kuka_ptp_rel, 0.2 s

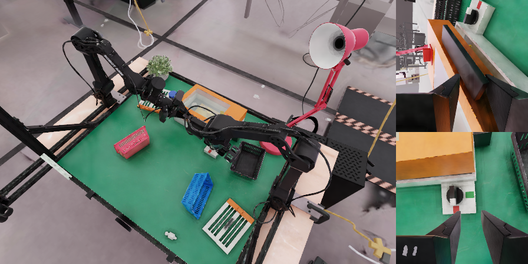R joints 4 94 66 -57 22 99, 45 -153 109, 36 10 -93, -8 -99 -14, 21. L joints 12 93 36 26 -5 79, 101 46 115, 26 -83 -50, -29 43 -86, 27. Camera -389 -344 914, 46 31 -83, 55 -83 0

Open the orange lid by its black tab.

R: GRIP(21.7)
L: PTP_REL {A1 3.68, A2 -3.52, A3 1.95, A4 -3.51, A5 5.57, A6 -4.30}
L: GRIP(20.3)
